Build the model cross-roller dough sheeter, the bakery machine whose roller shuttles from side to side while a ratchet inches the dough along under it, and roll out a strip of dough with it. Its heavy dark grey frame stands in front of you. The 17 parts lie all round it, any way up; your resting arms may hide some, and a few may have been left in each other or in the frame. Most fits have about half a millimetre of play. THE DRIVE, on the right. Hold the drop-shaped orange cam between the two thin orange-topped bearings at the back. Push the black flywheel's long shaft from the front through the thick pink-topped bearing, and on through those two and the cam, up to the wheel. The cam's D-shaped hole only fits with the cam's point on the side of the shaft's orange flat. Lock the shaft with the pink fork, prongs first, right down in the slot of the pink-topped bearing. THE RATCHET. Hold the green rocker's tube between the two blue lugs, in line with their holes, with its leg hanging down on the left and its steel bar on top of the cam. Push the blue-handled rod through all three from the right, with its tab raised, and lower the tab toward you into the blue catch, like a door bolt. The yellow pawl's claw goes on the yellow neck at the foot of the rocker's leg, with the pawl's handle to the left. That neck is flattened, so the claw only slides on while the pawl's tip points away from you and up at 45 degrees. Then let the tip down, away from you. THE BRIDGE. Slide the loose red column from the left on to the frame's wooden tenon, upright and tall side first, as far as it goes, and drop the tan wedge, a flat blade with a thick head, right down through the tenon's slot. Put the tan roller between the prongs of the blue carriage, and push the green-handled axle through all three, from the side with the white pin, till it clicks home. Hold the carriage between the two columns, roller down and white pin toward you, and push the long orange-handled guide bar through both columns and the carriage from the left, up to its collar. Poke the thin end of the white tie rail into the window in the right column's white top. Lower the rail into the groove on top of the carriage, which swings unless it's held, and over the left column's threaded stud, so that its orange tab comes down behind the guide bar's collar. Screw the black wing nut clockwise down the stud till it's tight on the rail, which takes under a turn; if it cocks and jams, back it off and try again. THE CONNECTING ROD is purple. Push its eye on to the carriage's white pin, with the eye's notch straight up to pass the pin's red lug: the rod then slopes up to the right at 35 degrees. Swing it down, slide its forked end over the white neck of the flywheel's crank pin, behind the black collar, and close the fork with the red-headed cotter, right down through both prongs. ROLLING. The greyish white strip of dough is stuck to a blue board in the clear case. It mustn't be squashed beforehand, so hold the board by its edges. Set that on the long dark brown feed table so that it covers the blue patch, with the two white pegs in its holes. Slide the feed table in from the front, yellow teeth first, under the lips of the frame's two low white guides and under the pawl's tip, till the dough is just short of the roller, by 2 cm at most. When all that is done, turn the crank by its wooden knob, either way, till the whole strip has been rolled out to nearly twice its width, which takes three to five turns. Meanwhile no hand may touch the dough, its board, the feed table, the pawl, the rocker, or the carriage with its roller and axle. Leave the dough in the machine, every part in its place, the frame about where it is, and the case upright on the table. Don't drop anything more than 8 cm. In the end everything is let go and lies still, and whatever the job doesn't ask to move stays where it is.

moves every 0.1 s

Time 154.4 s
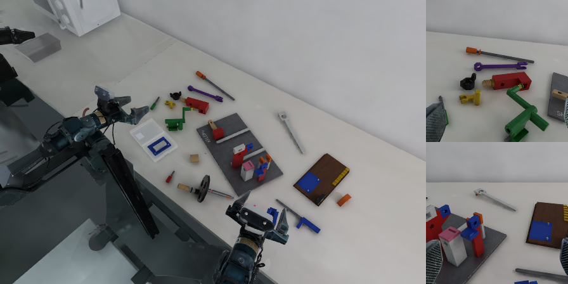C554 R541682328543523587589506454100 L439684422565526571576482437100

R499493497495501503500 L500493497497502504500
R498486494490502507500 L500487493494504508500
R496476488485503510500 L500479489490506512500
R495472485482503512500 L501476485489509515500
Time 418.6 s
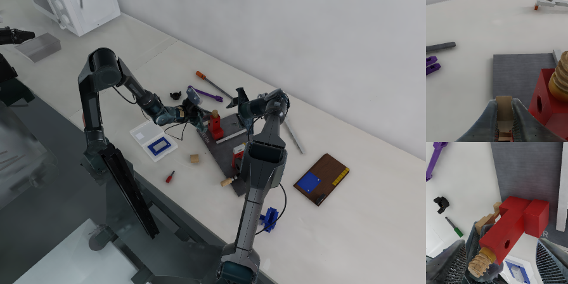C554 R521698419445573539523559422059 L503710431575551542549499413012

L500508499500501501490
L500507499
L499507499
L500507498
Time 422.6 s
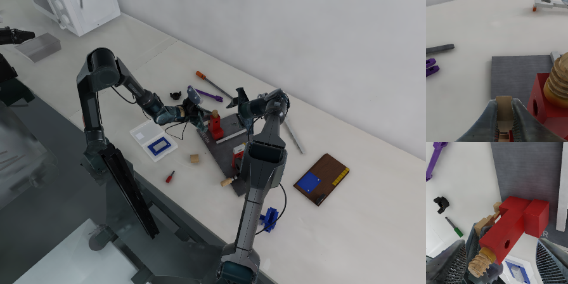C554 R521698419445573539523559422059 L503709430576551541549499413012

L500505500
L499505500
L498504501
L497504501
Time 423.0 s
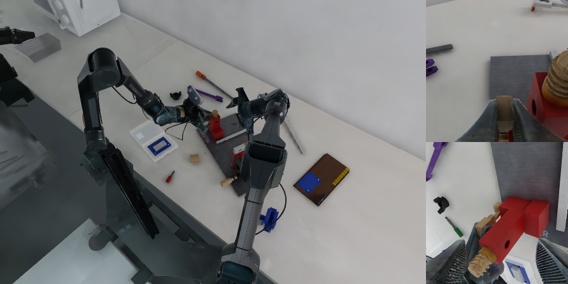C554 R521698419445573539523559422059 L503709430576551541548499412012

L497504501
L497504502
L496506501499500502490
L496509500
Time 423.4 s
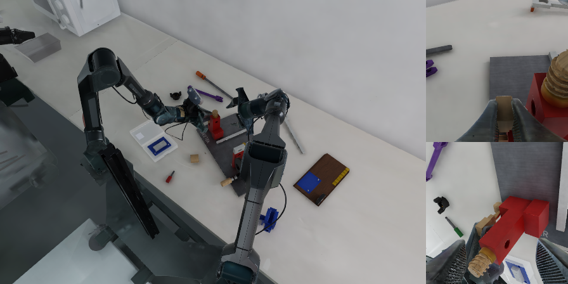C554 R521698419445573539523559422059 L504709430576550541548499412012

L496508499
L496508500
L497508501
L498509501
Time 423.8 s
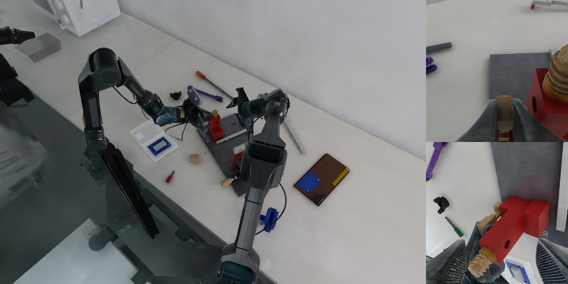C554 R521698419445573539523559422059 L503711430576551541548499412012

L498509500
L498507500
L498505500
L498504500
L498504500
L498504500
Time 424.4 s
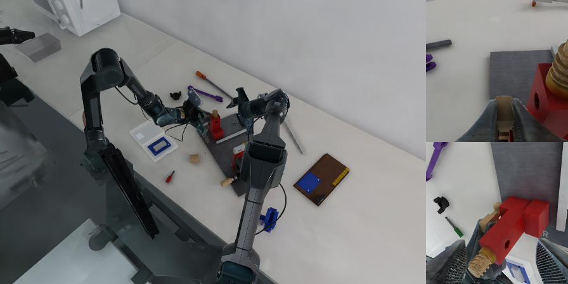C554 R521698419445573539523559422059 L503712430576551541548499412012

L498503500
L498503500
L498502500
L498502500
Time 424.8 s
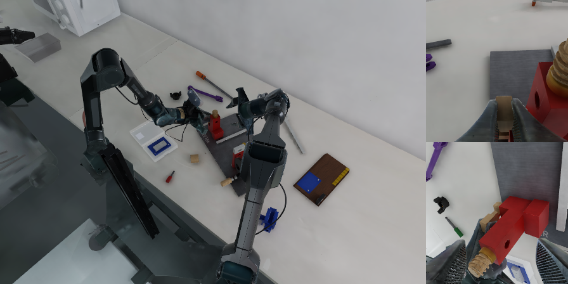C554 R521698419445573539523559422059 L503712430576551541548499412012

L498502500
L498502500
L499502499
L499502499
L499502499
L498502500
L499501500
hold
L498505500
L498507500
L498508500
L499509499
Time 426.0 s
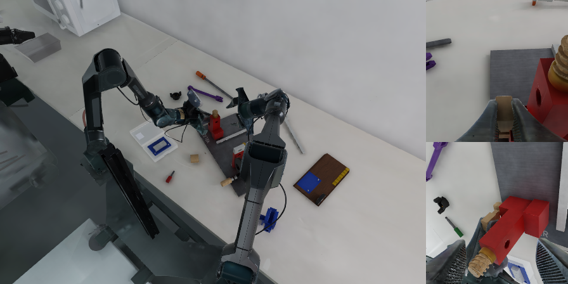C554 R521698419445573539523559422059 L503713430576551541548499412012

L499511498499500502490
L499510498
L498507499
L498506500
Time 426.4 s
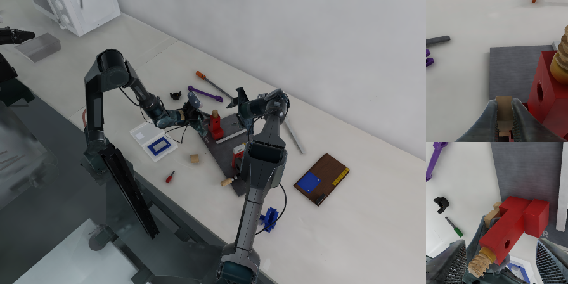C554 R521698419445573539523559422059 L503714430576551541548499412012

L498505500
L498505499
L498505499
L498505499
L498504499
L499504499
L499504499
L499503499
L499503499
L499502499
hold
L501500500500500499514
L503498501500499497505
L503498501500499497500
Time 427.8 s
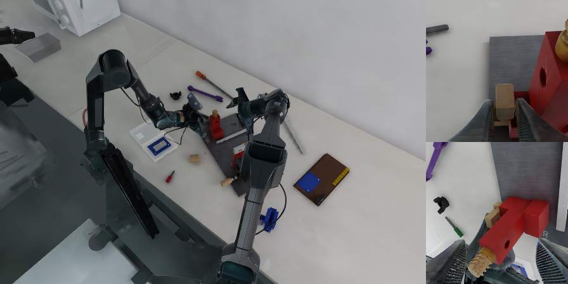C554 R521698419445573539523559422059 L502717430574554540548499412019

L506491503502500495500
L506491502502500496500
L506491502502500496500
L505491503502500496500
L506491502502500496500
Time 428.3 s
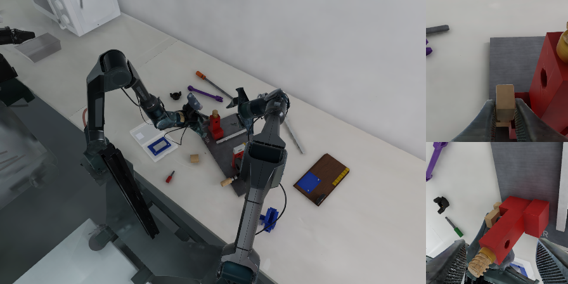C554 R521698419445573539523559422059 L502717430575553540548498413017

L506492502502500496500
L505492502502500497500
L505492502502500497500
L504493501502500497500
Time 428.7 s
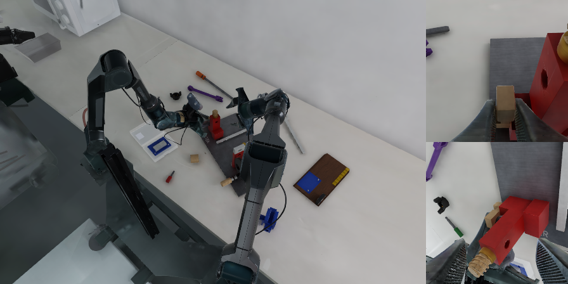C554 R521698419445573539523559422059 L502717430575552541548498413017

L504493501
L504494501
L503496500
L502497500
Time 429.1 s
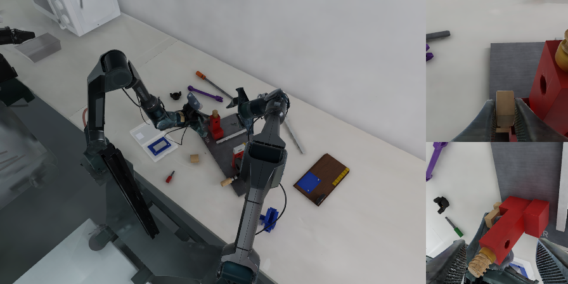C554 R521698419444573539523559422059 L503716430576551541549498413017

L502497500
L501498500
L501498500
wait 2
R507491490503497496500 L491493495
R515483480506495492500 L481488490
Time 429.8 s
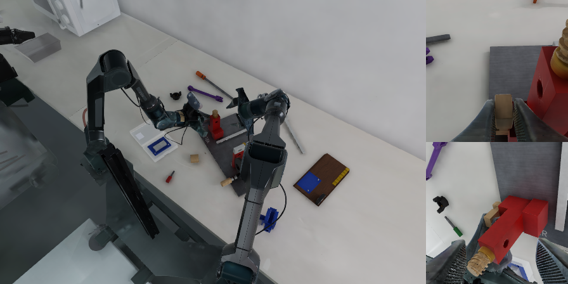C554 R521697418445574539524559423059 L502714430576549541548498413017

R515483481506495492500 L481490491
R518480477508494490500 L481490491498500502500
R519480473508494488500 L482487491
R521478467509493486500 L479486489497500502500
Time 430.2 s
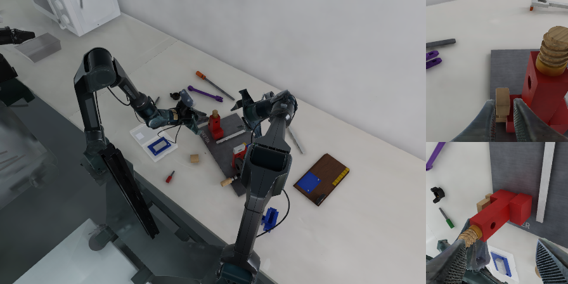C554 R526691410448575541535562430059 L497708427577548541549497413017

R517483477507495489500 L483494491497500503500
R517485475508495489500 L487493495495500504500
R518487470508495488500 L491488497494500504500
R520485463508494486500 L491484498492500505500
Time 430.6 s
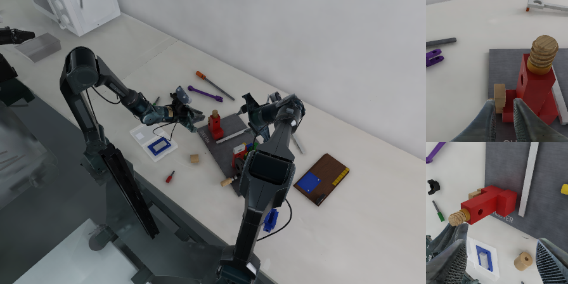C554 R530686401454577544545563437059 L494703425576551539548495413017

R517487472507495488500 L494487500494500504500
R516489470507495488500 L492487501493499504500
R516492466506495487500 L491485501493498504500
R517492460507495486500 L489482502492498505500
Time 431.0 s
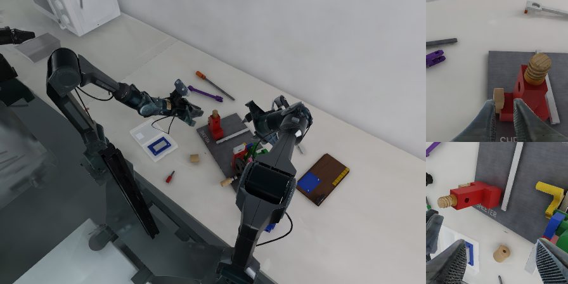C554 R535682390460579546556561444059 L493697425575556536549490413017

R515493469506496488500 L491487502494498504500
R514496468505496488500 L489487500494499505500
R513498464505496487500 L487485499494499506500
R514499457505496485500 L485481499492498506500
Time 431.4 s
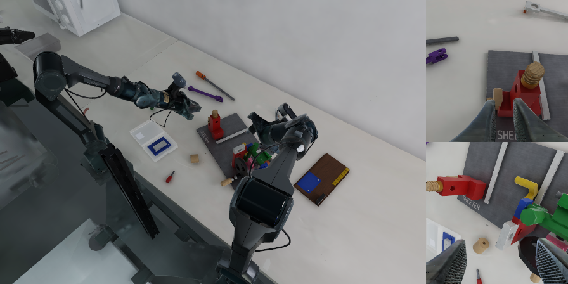C554 R538680379466580549565557450059 L491691425573560533550487414017

R512499467505497488500 L486486500494498505500
R511502467504497487500 L486486498494499506500
R510505463504497487500 L485484496494501506500
R511507457504496485500 L484480494494502507500
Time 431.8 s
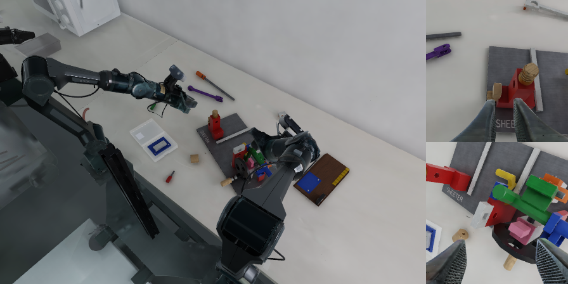C554 R541681367474582552573551455059 L487684424570565530551485415017

R509505466503497488500 L487485495495501506500
R508508467502497487500 L487483496497502507500
R508510464502497486500 L486479498499502508500
R509513458501497484500 L484474498500503509500
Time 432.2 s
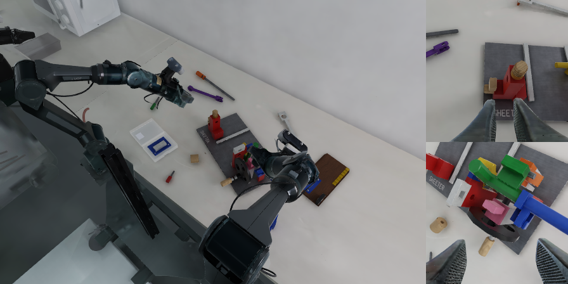C554 R542683355482583553580543459059 L485677422567570526549485414017

R508511467501498487500 L486480499500502508500
R507513468500498487500 L485482502502501508500
R507515465500498486500 L485482505503500509500
R507518460499498484500 L484478507504500509500
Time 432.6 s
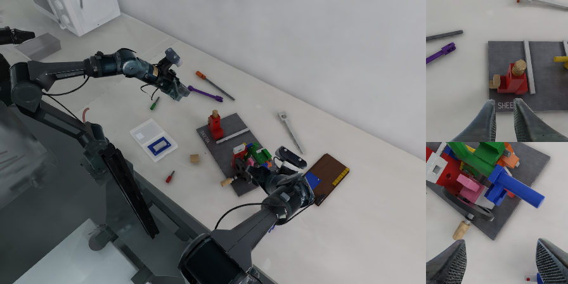C554 R544687344492584553586533461059 L482669422563573526547491412017

R506515468499498487500 L486483507503500508500
R506517469498498487500 L489492504502499505500
R506518468498499486500 L492500503501499504500
R505520466497499485500 L493502503500499503500
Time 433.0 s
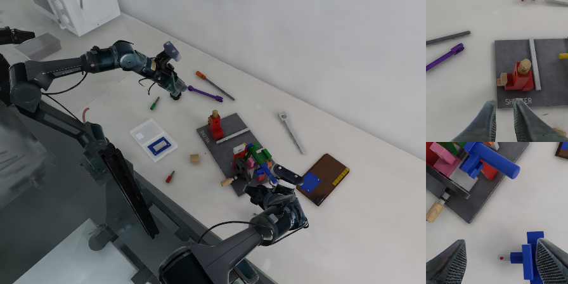C554 R545692334502585552590521462059 L480665423560575528547495412017

R505518470497498487500 L494502503
R504512480498499491500 L495502502
R504510484498499492500 L495501502
R504510485497499492500 L496501502
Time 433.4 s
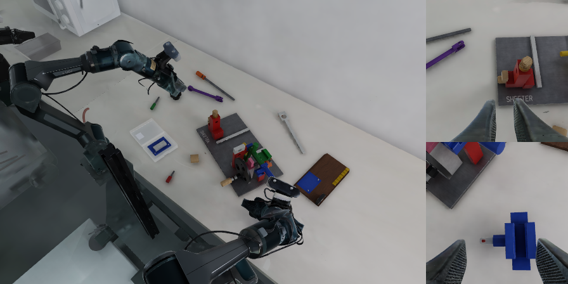C554 R545696327509586551592513463059 L480666423559576528547495412017

R504511485497499492500 L497501501
R503510486497500493500
R503508488498500494500
R503507489498500495500
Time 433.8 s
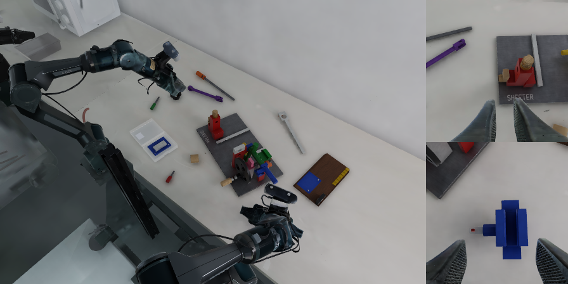C554 R545699323513586549592507463059 L479666423558576528547496412017

R503507490498500495500
R502507490498500495500
R502507491498500495500
R502505493498499496500
